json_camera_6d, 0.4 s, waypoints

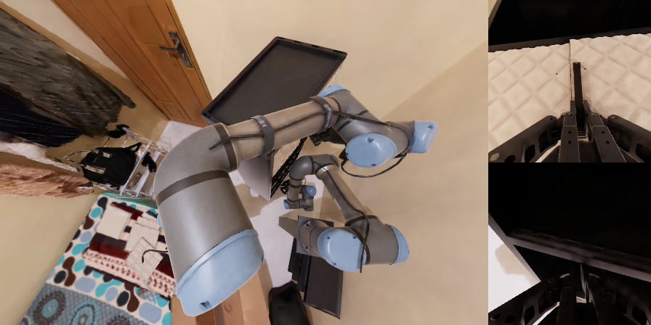R 325 220 1259, -59 3 80, 36 -88 30, 11. L 270 -131 579, -45 -24 86, -70 69 -17, 12. Camera 1598, -10 -33 -94
{"right": {"position": [0.325, 0.220, 1.259], "rotation": [-0.719, -0.470, -0.513, 0.362, -0.882, 0.301], "gripper": 0.011}, "left": {"position": [0.270, -0.131, 0.579], "rotation": [0.557, 0.680, 0.476, -0.699, 0.694, -0.173], "gripper": 0.012}}

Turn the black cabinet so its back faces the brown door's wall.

{"right": {"position": [0.321, 0.220, 1.260], "rotation": [-0.722, -0.458, -0.519, 0.352, -0.888, 0.294], "gripper": 0.010}, "left": {"position": [0.267, -0.130, 0.578], "rotation": [0.550, 0.672, 0.496, -0.699, 0.695, -0.168], "gripper": 0.000}}
